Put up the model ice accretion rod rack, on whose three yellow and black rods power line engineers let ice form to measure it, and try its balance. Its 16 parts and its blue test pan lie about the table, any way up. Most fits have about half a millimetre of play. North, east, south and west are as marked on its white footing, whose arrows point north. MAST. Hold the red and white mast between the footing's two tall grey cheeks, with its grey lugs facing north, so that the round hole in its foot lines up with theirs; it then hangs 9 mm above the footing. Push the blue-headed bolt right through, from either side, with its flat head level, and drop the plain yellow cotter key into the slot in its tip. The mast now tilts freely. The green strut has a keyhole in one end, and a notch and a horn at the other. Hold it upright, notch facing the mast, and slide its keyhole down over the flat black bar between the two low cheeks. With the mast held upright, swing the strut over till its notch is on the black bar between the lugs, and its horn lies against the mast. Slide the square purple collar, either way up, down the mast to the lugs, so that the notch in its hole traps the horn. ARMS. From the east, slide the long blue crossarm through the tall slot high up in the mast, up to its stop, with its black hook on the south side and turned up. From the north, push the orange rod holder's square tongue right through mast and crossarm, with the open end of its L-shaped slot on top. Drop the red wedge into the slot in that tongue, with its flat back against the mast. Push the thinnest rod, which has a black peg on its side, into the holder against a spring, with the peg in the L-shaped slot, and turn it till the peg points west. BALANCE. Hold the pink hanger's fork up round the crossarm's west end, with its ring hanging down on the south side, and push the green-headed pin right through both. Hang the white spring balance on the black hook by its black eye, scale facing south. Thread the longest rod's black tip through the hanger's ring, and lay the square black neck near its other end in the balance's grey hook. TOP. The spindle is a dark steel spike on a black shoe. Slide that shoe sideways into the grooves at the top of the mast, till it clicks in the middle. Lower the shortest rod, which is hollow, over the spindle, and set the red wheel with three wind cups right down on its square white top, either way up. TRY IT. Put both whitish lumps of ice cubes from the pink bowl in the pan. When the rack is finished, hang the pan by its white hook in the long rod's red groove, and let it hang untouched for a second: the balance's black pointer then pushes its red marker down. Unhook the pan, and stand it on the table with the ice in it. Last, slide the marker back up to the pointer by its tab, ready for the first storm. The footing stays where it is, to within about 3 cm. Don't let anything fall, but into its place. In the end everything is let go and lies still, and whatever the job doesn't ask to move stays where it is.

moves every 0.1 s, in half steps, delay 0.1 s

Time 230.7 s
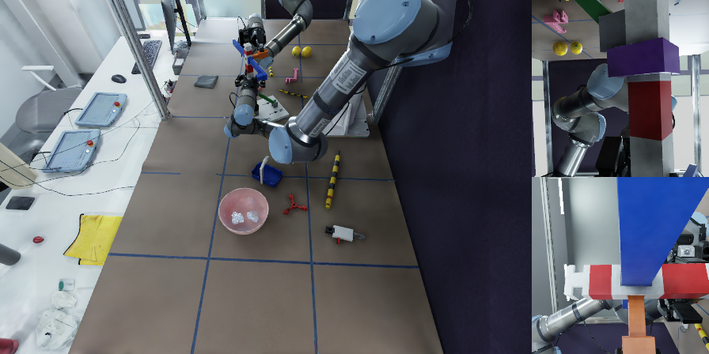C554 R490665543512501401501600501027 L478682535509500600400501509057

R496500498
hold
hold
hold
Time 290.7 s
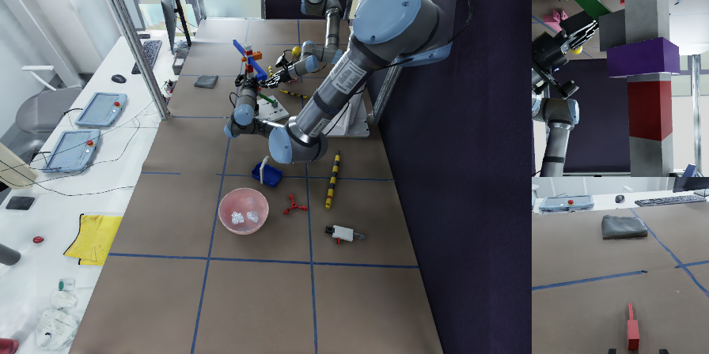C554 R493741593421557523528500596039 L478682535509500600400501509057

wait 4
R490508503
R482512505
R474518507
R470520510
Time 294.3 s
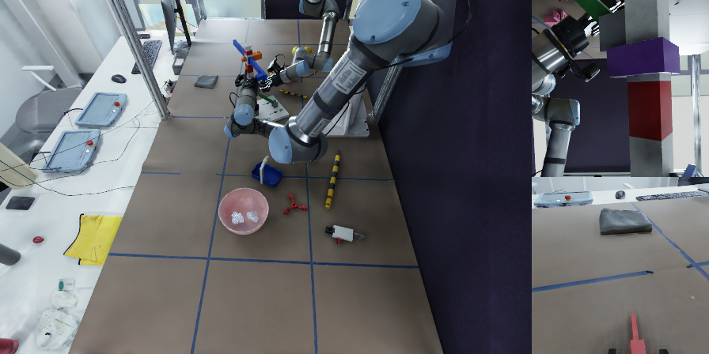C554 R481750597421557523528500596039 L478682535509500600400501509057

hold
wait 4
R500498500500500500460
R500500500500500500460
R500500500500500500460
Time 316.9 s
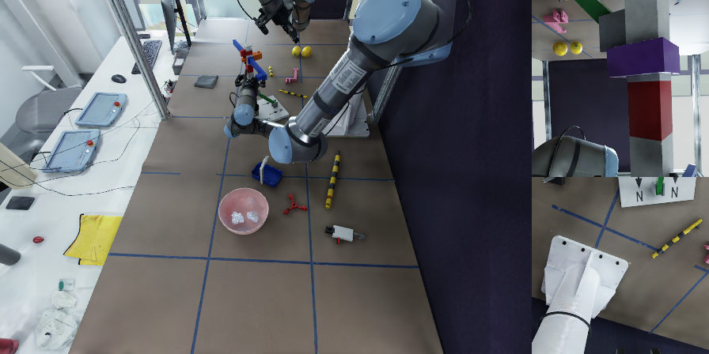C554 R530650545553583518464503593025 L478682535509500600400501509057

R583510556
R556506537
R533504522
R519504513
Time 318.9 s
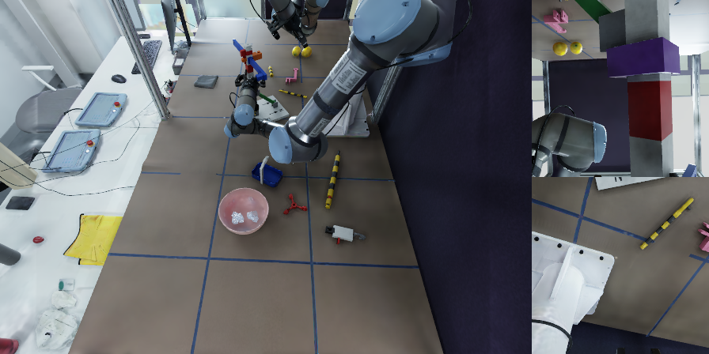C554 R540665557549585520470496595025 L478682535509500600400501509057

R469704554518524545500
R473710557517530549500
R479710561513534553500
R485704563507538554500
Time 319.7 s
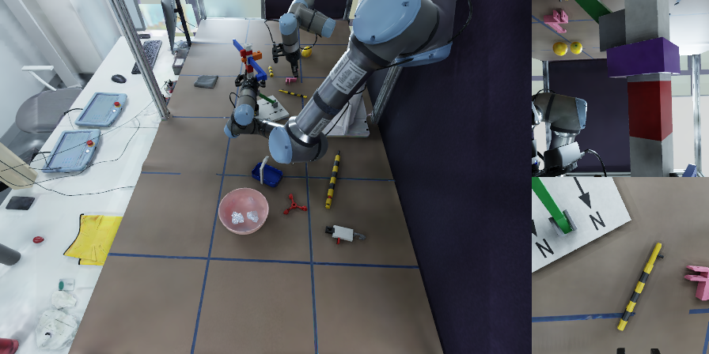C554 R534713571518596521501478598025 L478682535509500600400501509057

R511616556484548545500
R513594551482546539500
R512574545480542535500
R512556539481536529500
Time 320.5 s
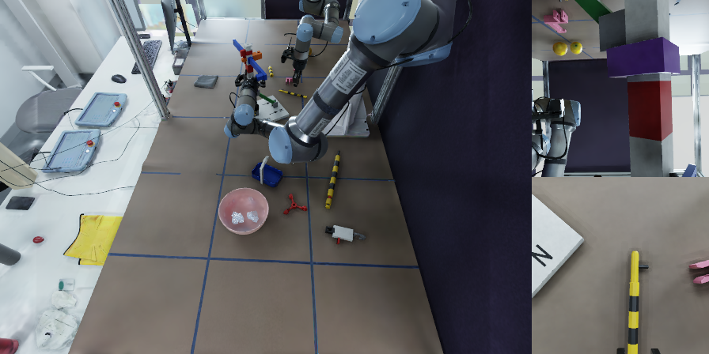C554 R537734582494600507537496593025 L478682535509500600400501509057

R500502502496504504500
hold
hold
hold
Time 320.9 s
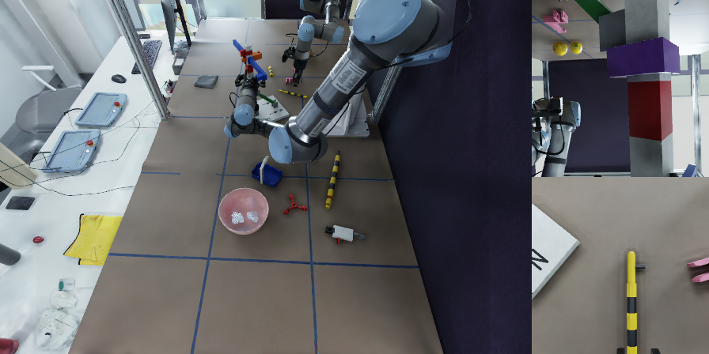C554 R537735583492600506540498592025 L478682535509500600400501509057

hold
hold
hold
hold
R500512500500500498515
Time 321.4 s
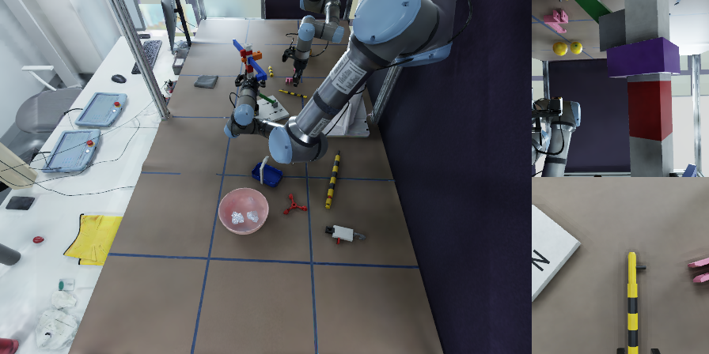C554 R537734582492600505540499592025 L478682535509500600400501509057

R500522502500500498515
R498534502500500498515
R496542504500500500515
R494544504
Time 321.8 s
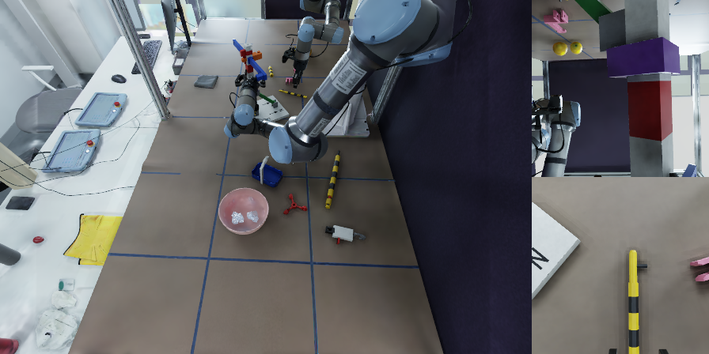C554 R537736582492600505540499592040 L478682535509500600400501509057

R494544506
R496540504
R498538504
R498534504
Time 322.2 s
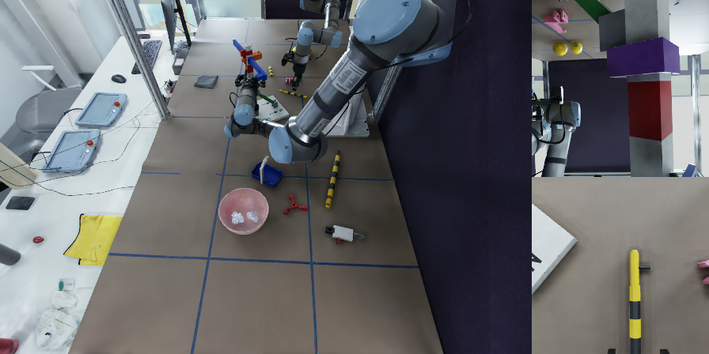C554 R536741583492600505540499592040 L478682535509500600400501509057

R498532504
R498530504
R498526504
R498524504
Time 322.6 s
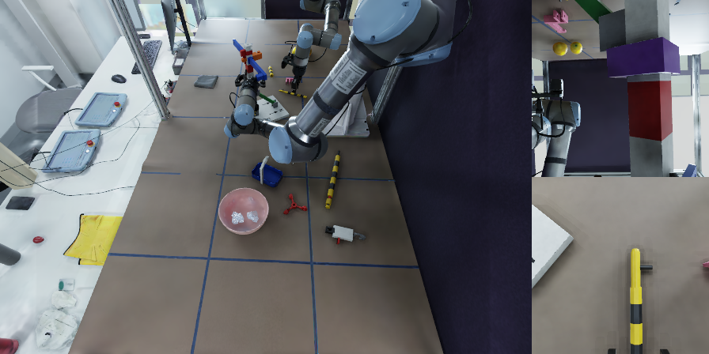C554 R536745583492600505540499592040 L478682535509500600400501509057

R498522504
R498520504
R498520504
R500518504
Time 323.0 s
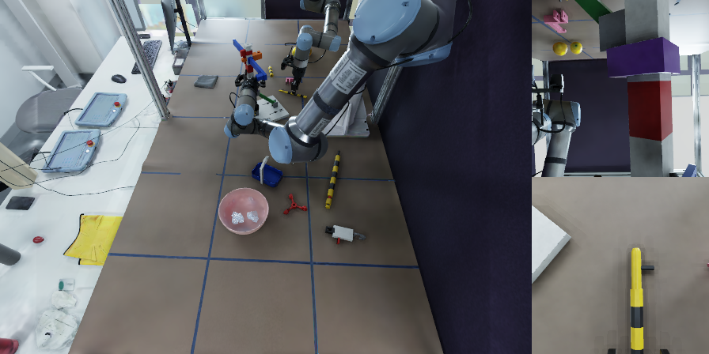C554 R536747583492600505540499592040 L478682535509500600400501509057

R500516502
R500514502
R500512502
R500512502
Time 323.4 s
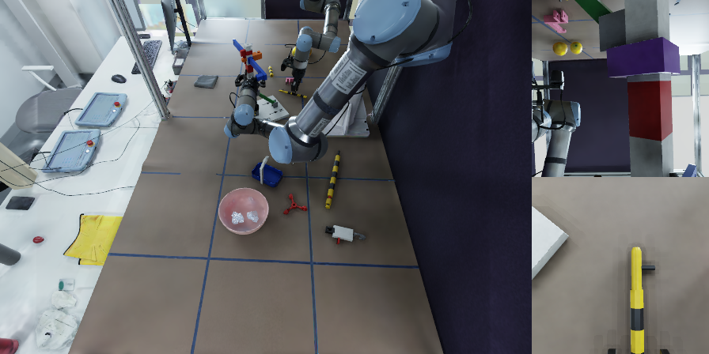C554 R536748583492600505540499592040 L478682535509500600400501509057

R498512502
R498512502
R498512502
R498510502
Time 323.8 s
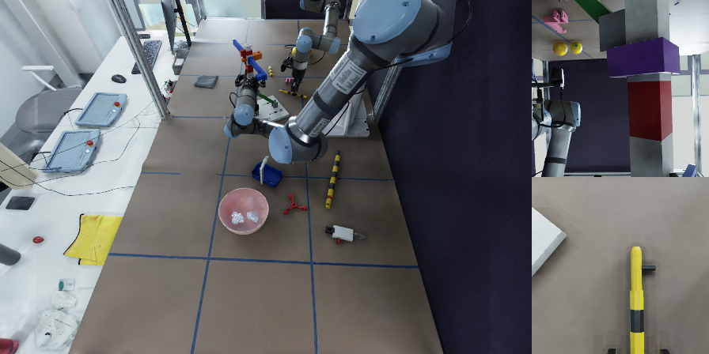C554 R536750583492600505540499592040 L478682535509500600400501509057

R500510502
R500510502
R500510502
R500512502
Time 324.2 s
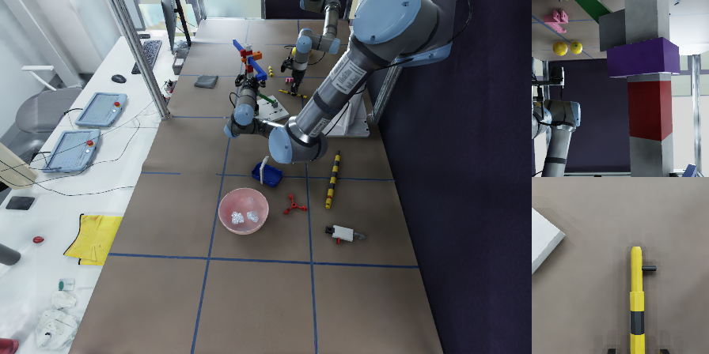C554 R536750583492600505540499592040 L478682535509500600400501509057

R500510502
R500508502
R500506500
R500504500
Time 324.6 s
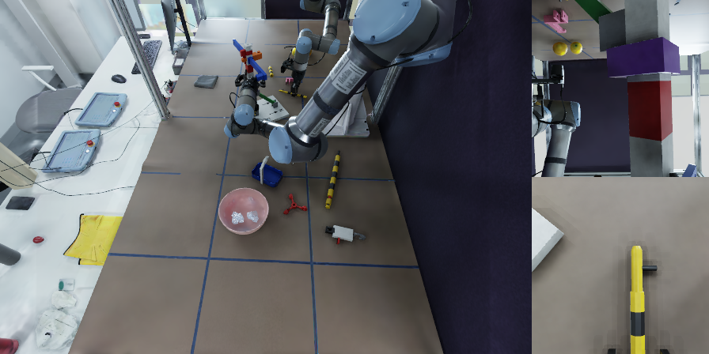C554 R536751583492600505540499592040 L478682535509500600400501509057

hold
hold
hold
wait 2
R500500500500500500460
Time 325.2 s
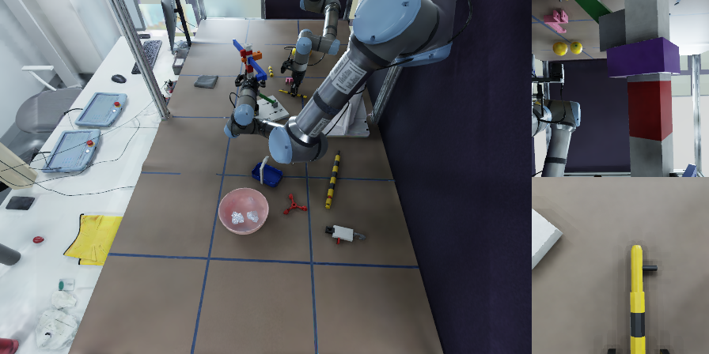C554 R536752583492600505540499592040 L478682535509500600400501509057

R500500500500500500460
R500500500500500500460
hold
R500500500500500500475
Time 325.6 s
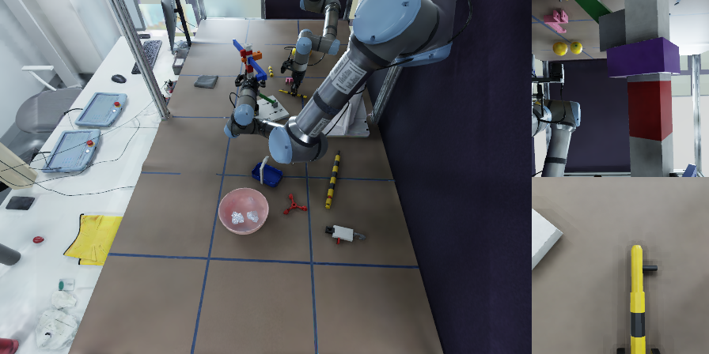C554 R536752583492600505540499592018 L478682535509500600400501509057

R500500500500500500488
R500500500500500500488
R500500500500500500488
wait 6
R500494500
R500486500
R500470502
R498456500
R498444502
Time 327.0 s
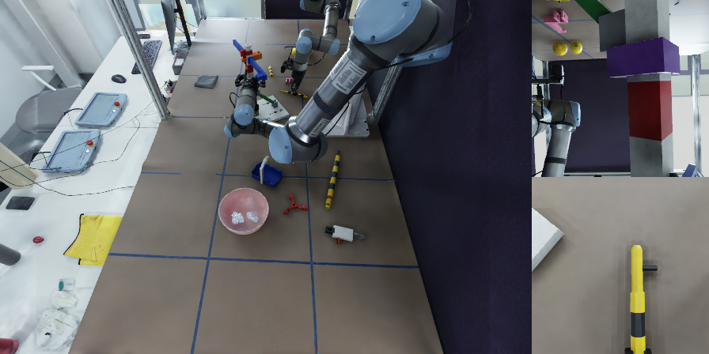C554 R536751583492600505540499592011 L478682535509500600400501509057

R498438502
R498444502
R498452502
R498466502
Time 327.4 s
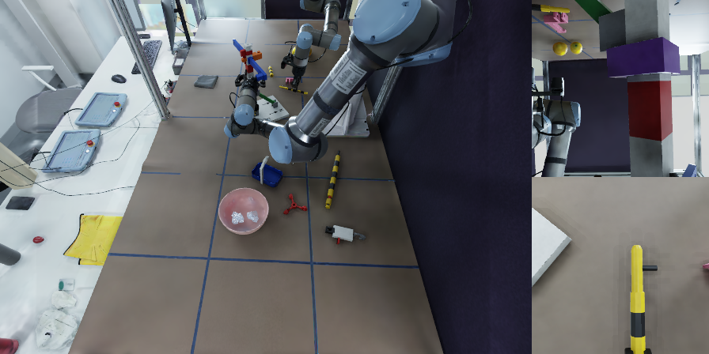C554 R536744583492600505540499592011 L478682535509500600400501509057

R498478502
R498486502
R498492502
R498496502
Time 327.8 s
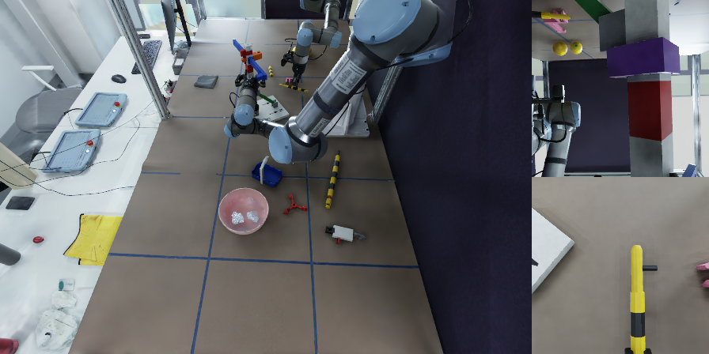C554 R536741583492600505540499592011 L478682535509500600400501509057

hold
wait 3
R496490494500496500490
R493476490500492500490
R483444479500480500490
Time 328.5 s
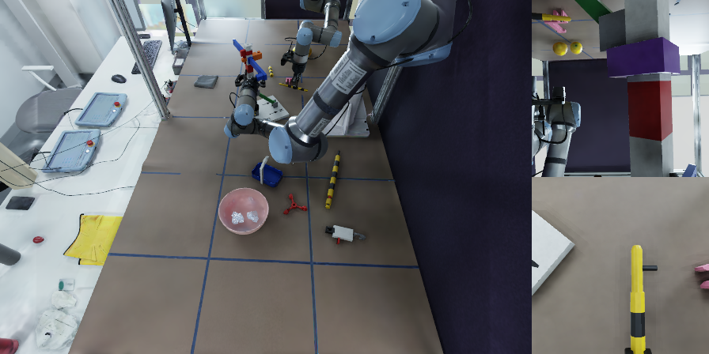C554 R535740584492600505539499592011 L478682535509500600400501509057

R472412467500470500490
R464380456500458500490
R455358448500452500490
R451342444500446500490
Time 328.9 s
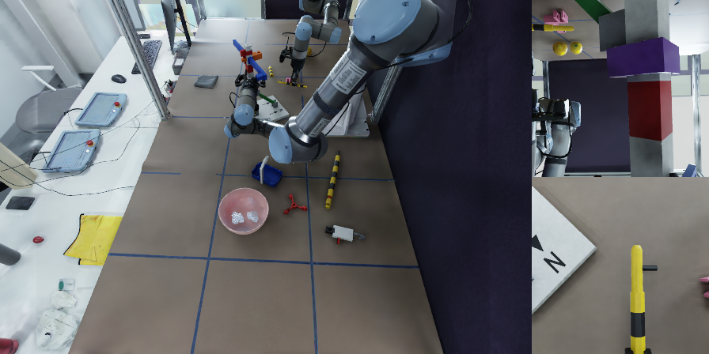C554 R532731580491600504529498596011 L478682535509500600400501509057

R449334443500444500490
R462372456498456500490
R462370454498456500490
R462366454498454500490
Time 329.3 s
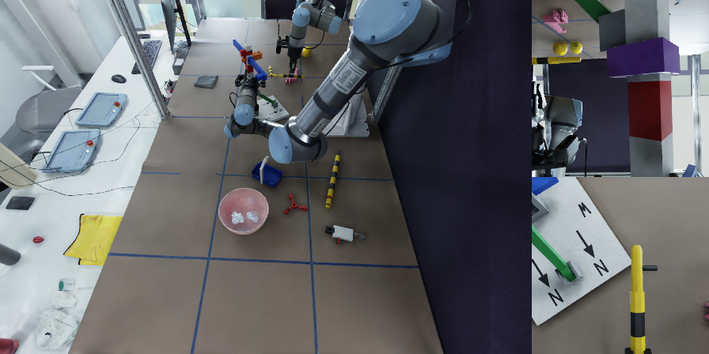C554 R527713574491600502508499600011 L478682535509500600400501509057

R457352448500450500490
R453340444500446502490
R449334443500442502490
R462372456500456502490
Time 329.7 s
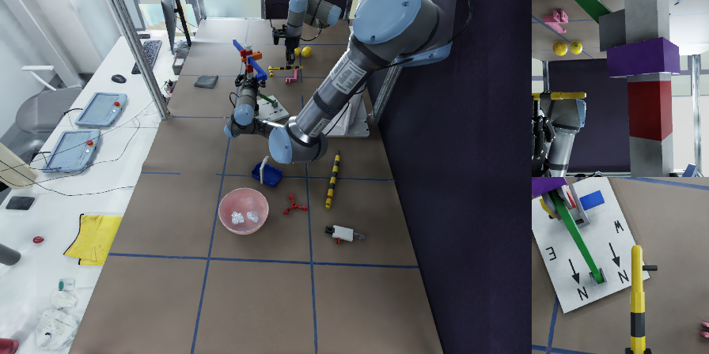C554 R522697568491600500488499599011 L478682535509500600400501509057

R462370456500454500490
R462374456498456500490
R462366454498454500490
R466382458498460500490
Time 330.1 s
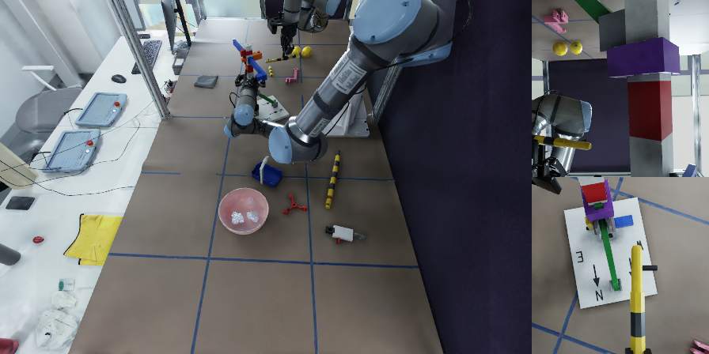C554 R517681562490600498468499595011 L478682535509500600400501509057

R470402466500468500490
R481434477500478500490
R487460487500486500490
R494478492500492500490
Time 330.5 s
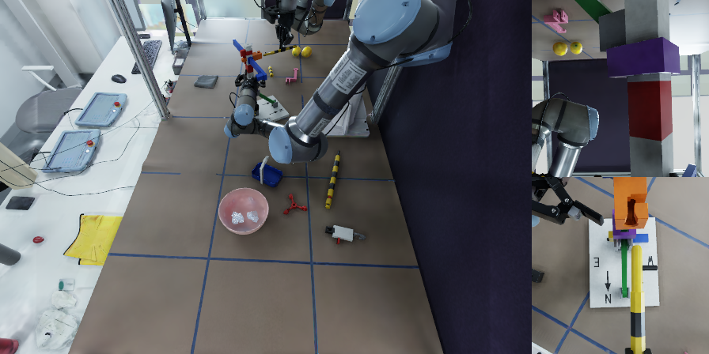C554 R513668558491599496455500589011 L478682535509500600400501509057

R496490496
R498496498
hold
hold
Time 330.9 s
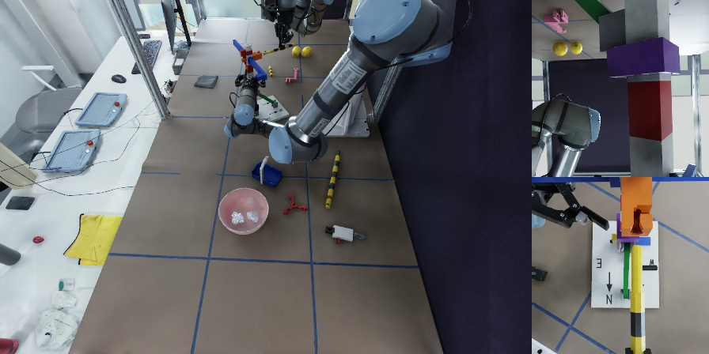C554 R512666557491599496453500588011 L478682535509500600400501509057

hold
R498500498
R498500496
R496498496
R496498496
R494498496
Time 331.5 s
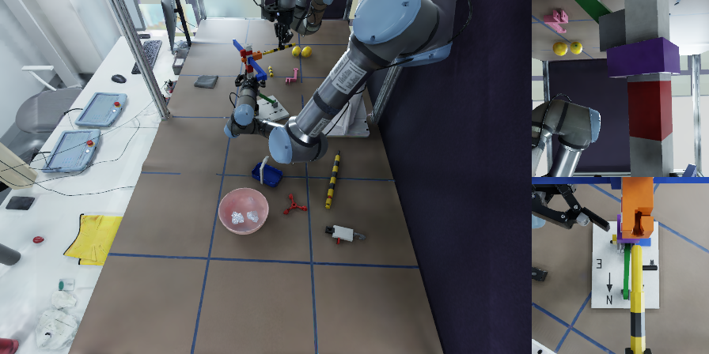C554 R512666557491599496453500588011 L478682535509500600400501509057

R494498496500502498490
R494498496
R494498496
R494498496
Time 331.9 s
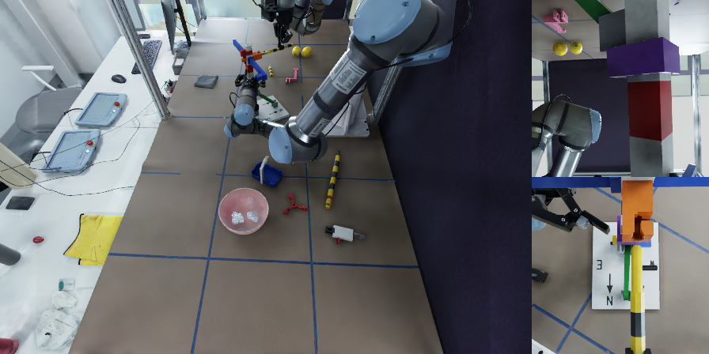C554 R511666557491600496453500588011 L478682535509500600400501509057

R494500496
R494500496
R494500496
R494500496
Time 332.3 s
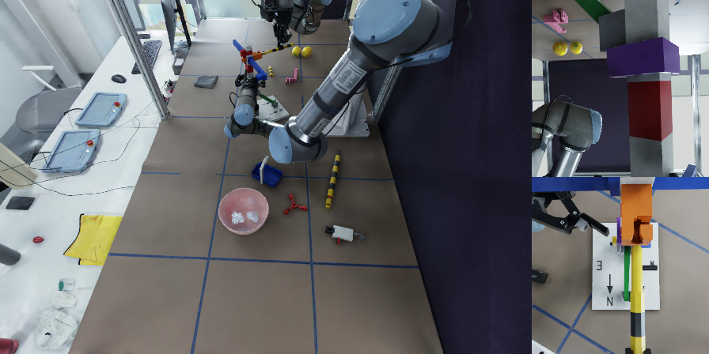C554 R511666556492600496453500588011 L478682535509500600400501509057

R494498496
R494498496
R494498496
R494500496
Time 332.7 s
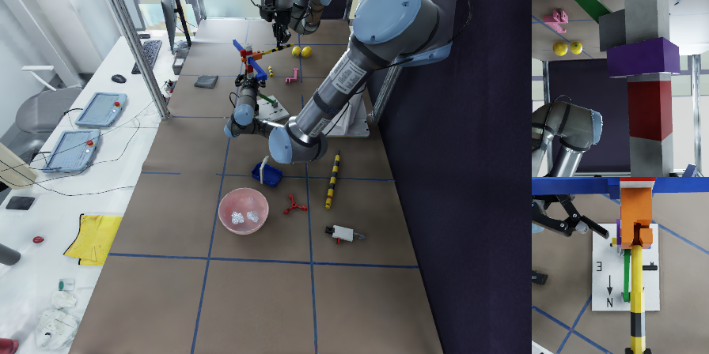C554 R510666556492600496453500588011 L478682535509500600400501509057

R492500494
R492500494
R494500494
R494500496
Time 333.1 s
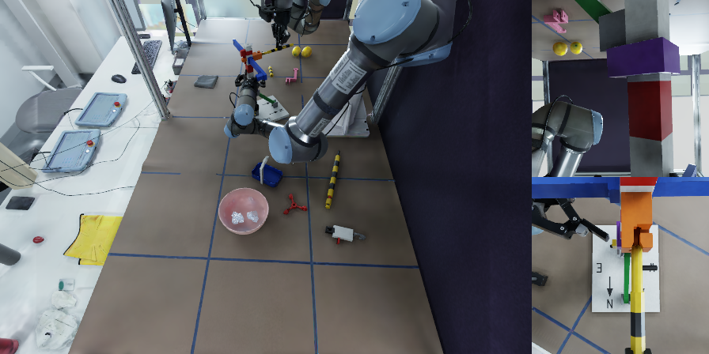C554 R509666555492600496453500588011 L478682535509500600400501509057

R494500496
R494500496
R494500496
R492500494
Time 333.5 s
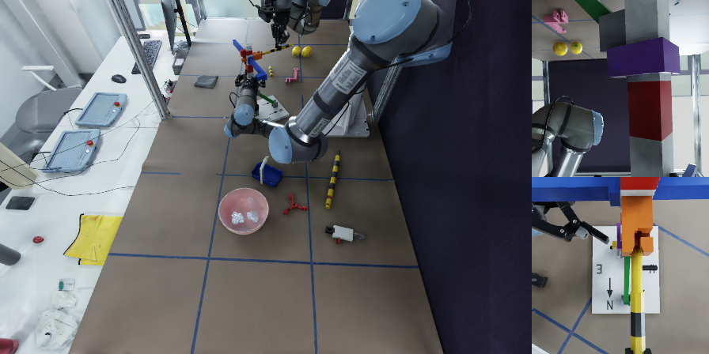C554 R508666555492600496453500588011 L478682535509500600400501509057

R492500494
R492498494
R494498496
R494498496
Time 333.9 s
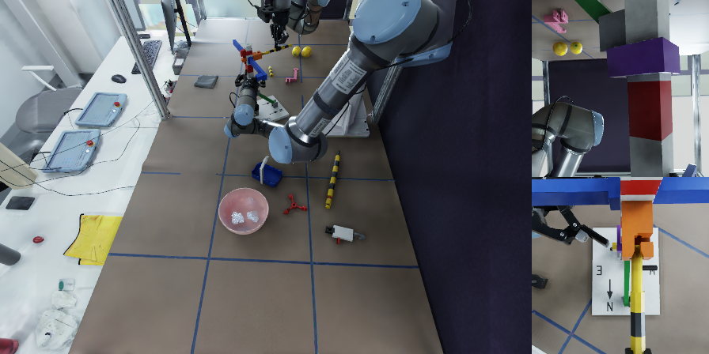C554 R507666554492600496453500588011 L478682535509500600400501509057

R494500496
R494500496
R494500496
R496500496
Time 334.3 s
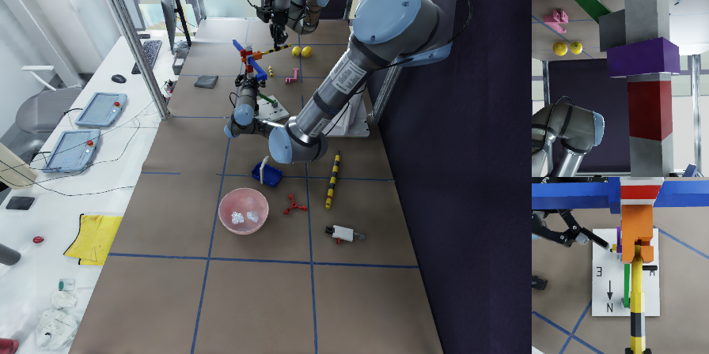C554 R507666554492600496453500588011 L478682535509500600400501509057

R496500498
hold
hold
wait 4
R500500500500500500529
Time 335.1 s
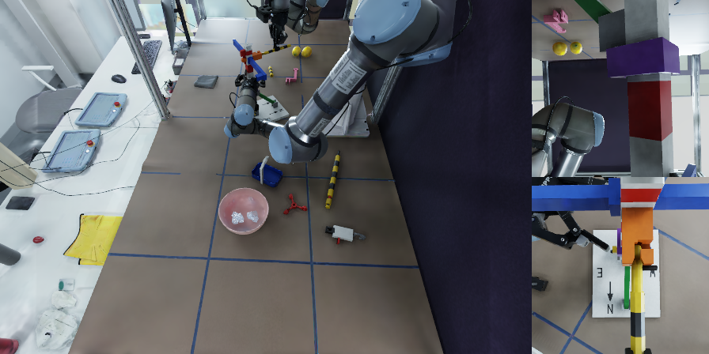C554 R506666554492600496453500588011 L478682535509500600400501509057

R500500500500500500529
R500500500500500500529
R500500500500500500529
R500500500500500500518
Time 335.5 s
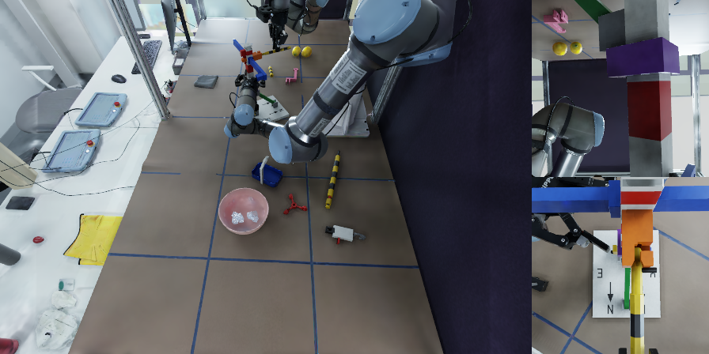C554 R506666554492600496453500588029 L478682535509500600400501509057

R502500500
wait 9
R502502504496500506500
R506502506493500512500
R515504509485500527500
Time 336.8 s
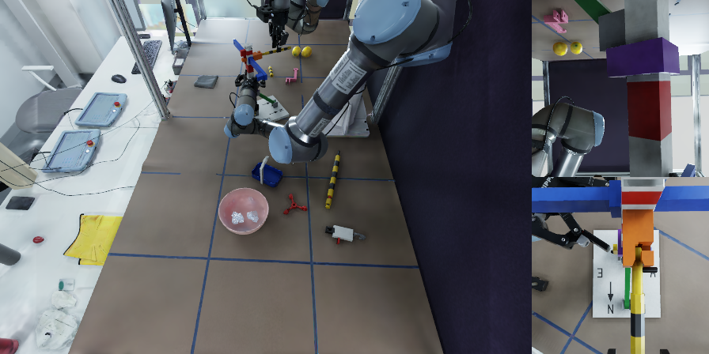C554 R506666554491599495453500588040 L478682535509500600400501509057

R521504513480500539500
R527504515476500547500
R529504515475500549500
R525502513476500543500
